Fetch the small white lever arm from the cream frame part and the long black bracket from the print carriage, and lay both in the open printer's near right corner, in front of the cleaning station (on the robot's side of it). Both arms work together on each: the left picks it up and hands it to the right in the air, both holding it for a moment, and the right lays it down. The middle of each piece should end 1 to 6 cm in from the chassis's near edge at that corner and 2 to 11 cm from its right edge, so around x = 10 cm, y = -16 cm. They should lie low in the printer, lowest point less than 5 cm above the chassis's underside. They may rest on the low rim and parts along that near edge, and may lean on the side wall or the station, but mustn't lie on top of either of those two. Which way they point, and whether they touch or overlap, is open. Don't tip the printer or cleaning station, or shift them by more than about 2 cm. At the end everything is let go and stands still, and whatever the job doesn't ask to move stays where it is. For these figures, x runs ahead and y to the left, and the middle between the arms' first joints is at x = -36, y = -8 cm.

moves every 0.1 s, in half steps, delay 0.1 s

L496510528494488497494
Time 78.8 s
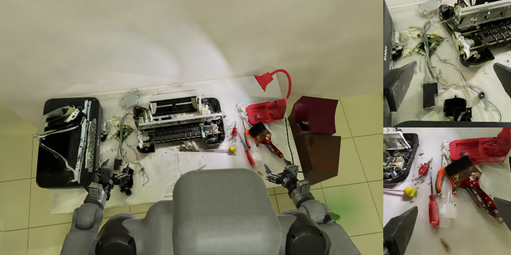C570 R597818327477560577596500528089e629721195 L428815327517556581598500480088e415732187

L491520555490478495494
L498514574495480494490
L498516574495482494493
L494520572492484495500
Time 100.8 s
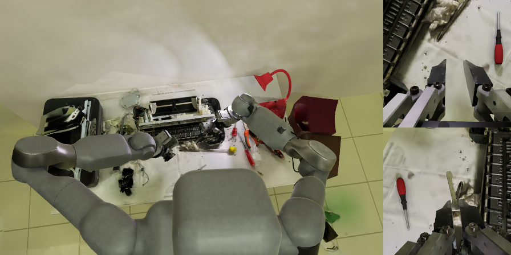C570 R513832352439575473460501592011e610743304 L483827335532593517557495418021e391703297

R523510512500504498490 L464506475500494500500
R525510512502506500490 L453506468502492498500
R531514517502508498490 L438512455500490500500e468482449
R523510508 L467508467500494500500e484484477
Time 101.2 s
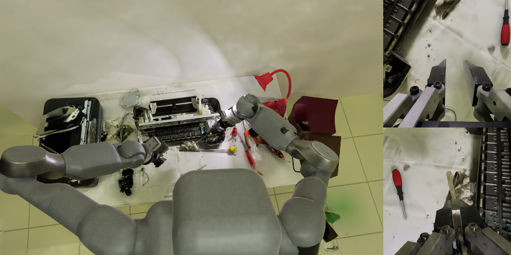C570 R518834355439575476464501593011e612743303 L473829329531593519562495422021e386700289

R517508510500504500490 L464506473500494500500
R521510512500506500490 L451506468502492500500
R529512513500508498490 L441512461500490502500
R529510513500508498490 L447512457500490500500
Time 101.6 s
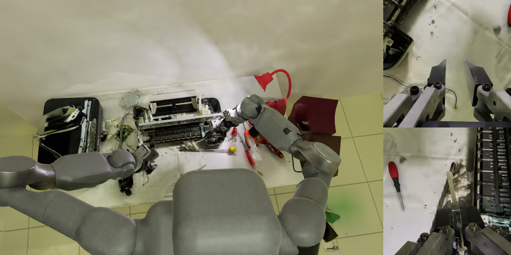C570 R522836357438576478467500594011e613743302 L463830324530593522566497425021e381697280

R527510514500508498490 L443510459500488500500
R519510512500508498490 L457510464498490500500
R519510510500508498490 L461508467500490498500
R523510510500510498490 L451510464502488498500
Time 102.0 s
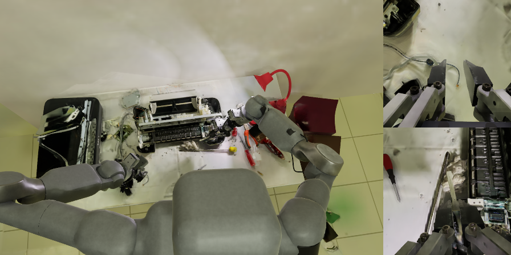C570 R526838359438576482472500596011e615742301 L454832318529592526571497430021e378695269

R525510512500510498490 L445514457500484500500
R523510510500510498490 L451510464500484500500
R519508510502510498490 L457508468500486502500
R520508506502510498490 L460508471500486502500
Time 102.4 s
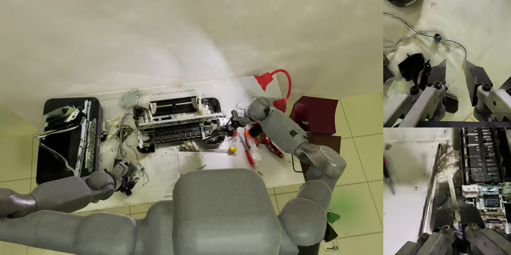C570 R531840362438577487479500598011e617742299 L442834310525592529579498438021e375694258

R516506505500510498490 L468506475502486500500e496498457
R514504505500510498490 L468508475502486500500e497498462
R510502505500510498490 L472506480502484500500
R510504503500510498490 L471504483502484500500
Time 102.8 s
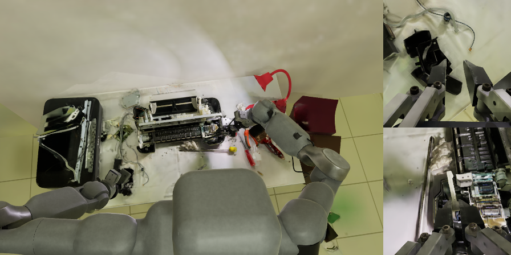C570 R534841363439579492486500599011e619742297 L436835306522592533585499447021e375693251

R506502501 L475504484502486500500
L477506482500486500500
L479506484500486500505
L479504486502484500505
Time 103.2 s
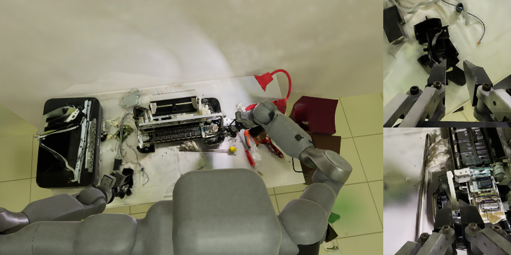C570 R535841363439579493489500599011e620742296 L432836304518591536590499456022e375692248

L483504487500484500500
L487504485500486500500
L495502492502492500500
L493504489500492500500
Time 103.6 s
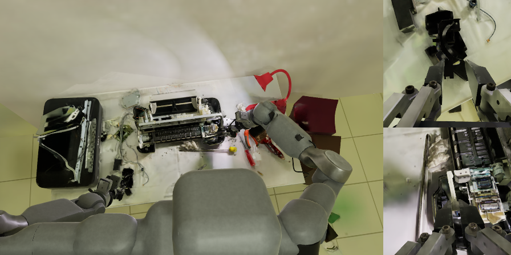C570 R535841363439579493489500599011e620742296 L428837302514591539594500465026e375692247

L491502491500488500500
L489502491500486500500
L491502489500486500500
L495502492500492500500
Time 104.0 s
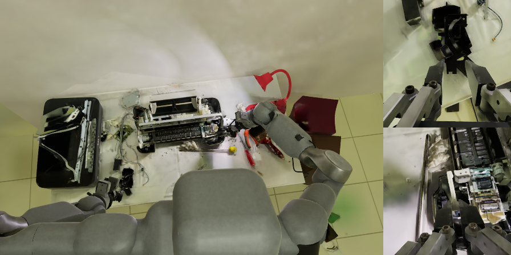C570 R535841363439579493489500599011e620742296 L426837301510591541597501474026e375692247

L503502494
hold
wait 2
R500510500 L500518498502500500500
R500520500 L500536496504502500500
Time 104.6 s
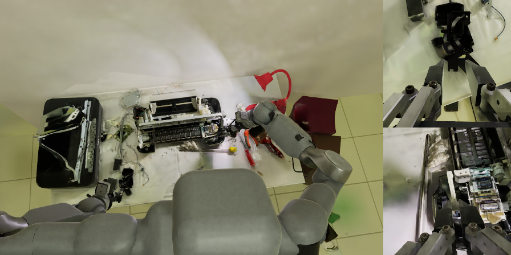C570 R535841364439579494489499599011e620743296 L427838301511590542597500475026e375693249

R500526498 L495548492502504500500
R500528498 L493550491502504500500
R500528496498498500490 L493544493
R502528496 L493538493
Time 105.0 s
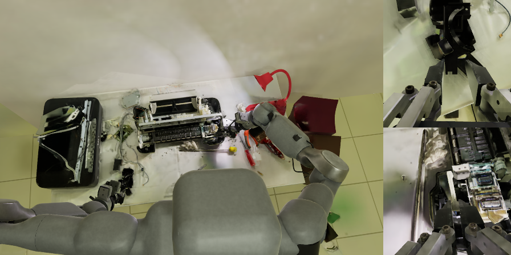C570 R535846364438578493489499599011e618744296 L427847300512589544596500473026e376699258

R502528496 L494526497
R502528496498498500490 L494518497
R500526496 L496512498
R502522498 L496506500
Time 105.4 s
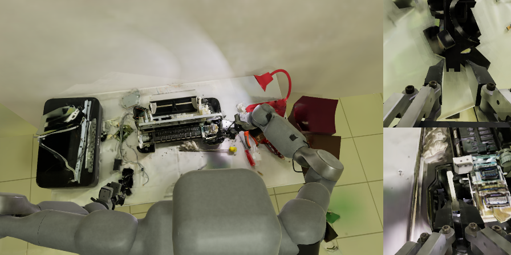C570 R535851364438578492488500599011e615746297 L426851299512589544596500473026e377702262

R502512498500498500514 L496506500500500502474
R500506498500498500511 L496506500500500502474
R500504498500498498508 L492504499500500502483
L490504499498500502483
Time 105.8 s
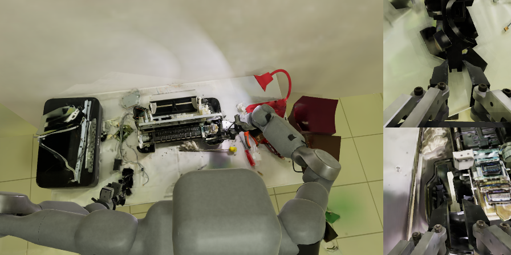C570 R535852363438578492488500599020e614746298 L427851299512589544596500473017e377702262

L490504499498500502483
L490504499
L490504499
R510472499 L490476501
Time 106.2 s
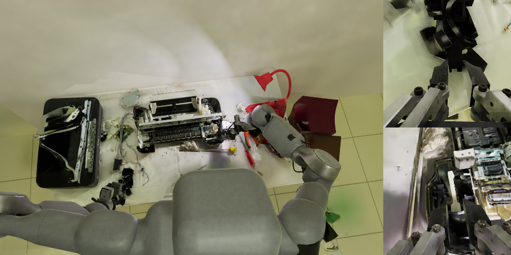C570 R535852363438578492487500599020e615745297 L427851299513589544596500473017e376700260

R522444502 L490446501
R529426509 L501428506
R529422513 L511428509
R515452509 L509456511
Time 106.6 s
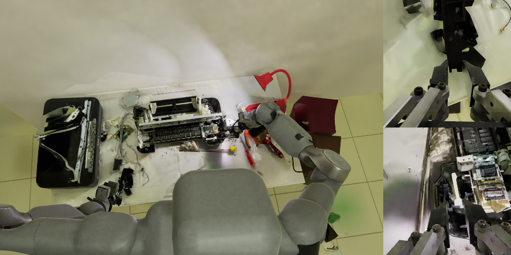C570 R540840363439579491487501599020e620742296 L425840298511590542596501473017e375694251

R503480506 L507482513
R498496502 L501496506
L500498504
L500498504
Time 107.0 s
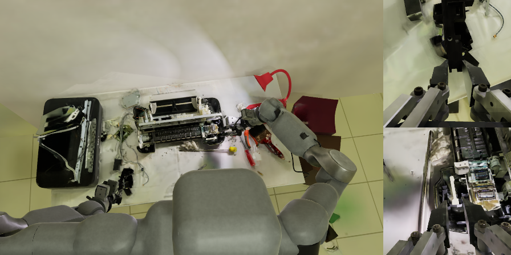C570 R540838364439579491487500599020e622740296 L426837299512590543596501473017e375692247

L500498504
L500498504
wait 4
R494494496500498500500 L527498514502506500490
R489490489500496498500 L554498529502514500490
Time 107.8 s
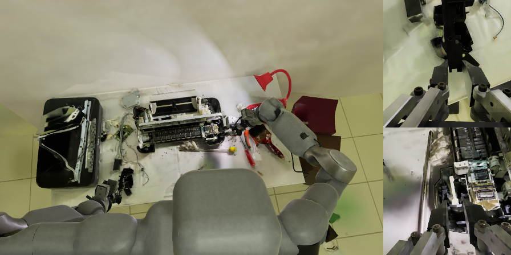C570 R540838364439579491486501599020e623740296 L427837300511590543596501472017e375693249

R489492489 L550498524500512500490
R489494491502494496505 L546496526500510500490
R493496489502494496505 L556498529500510500490
R489492489500494498500 L569496538502512498490
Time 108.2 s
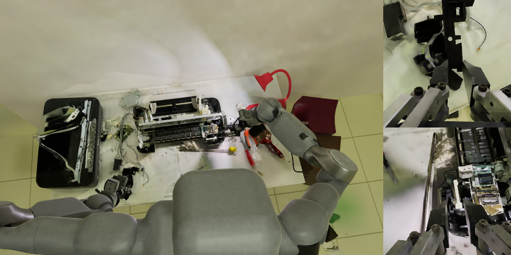C570 R538836362440580490483500599024e623740296 L438837306515590542593501463017e375696256

R495494492 L548498524502508498490
R493494493502496496500 L544498524500506500490e506522525
R489494489502496496500 L554498527500508500490e509526533
R487492487500494498500 L569496536502512498490
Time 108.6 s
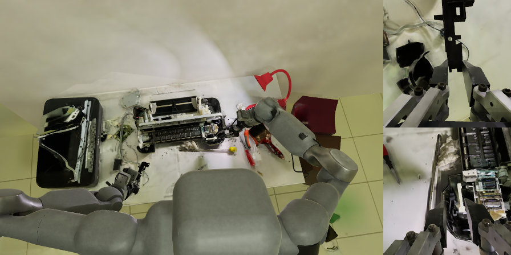C570 R536835360442581489481500598025e623739296 L449836312518589542590502457017e377701264

R493496491 L544500520500508500490
R493496493502496496506 L544498524500508500490
R489494489502496496506 L554498529500512500490
R485490487502494498500 L559496535502512498490
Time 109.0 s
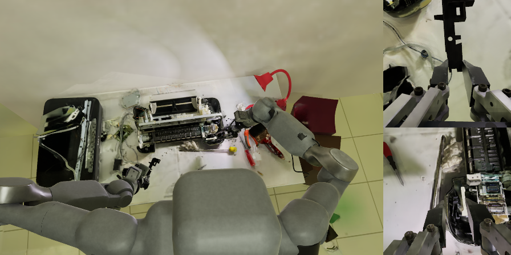C570 R534834358444582488479500598030e623738296 L461836317522589540587501450017e380705273

R489490487502494496500 L555498535502512500490
R487490487501494494500 L559500535502516500490e521528536
R489492489500494496500 L542498528502512500490e512520519
R487492489502494498505 L538500523500510500490
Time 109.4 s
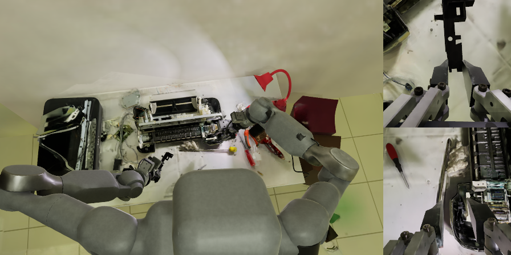C570 R533832356446583487475500597031e624738297 L471835324526588539582502442017e384709282

R483490485502492496505 L548502524500514500490
R481488482503492494506 L554498531502518498490
R481486482503492494500 L546500528502518500490
R480488480500490496505 L540500527502518500490
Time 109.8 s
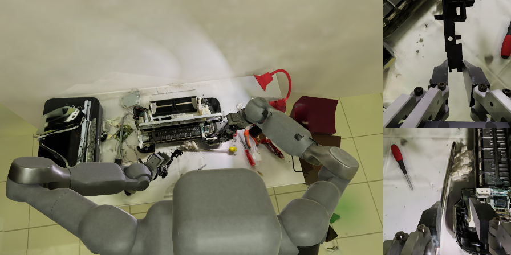C570 R530830354450585486471499596037e623737298 L481835328530588535574501433017e388712288

R479488482500490496500 L538498525502518500490
R481488484502492496505 L530500525502518500490e514508519
R479486482502492496500 L530500521502518500490e513508515
R481488482503492494505 L525500518500516500490
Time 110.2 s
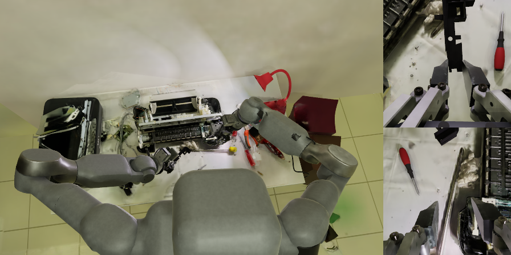C570 R527828350453587484466500594042e622736300 L489835332535588532564502423017e392713294

R481488484503492494500 L525500514500518500490
R483490485502492496505 L518500520502518500490
R485490485502492496500 L517502513502516500490
R487492487501492494505 L513504511502516502490
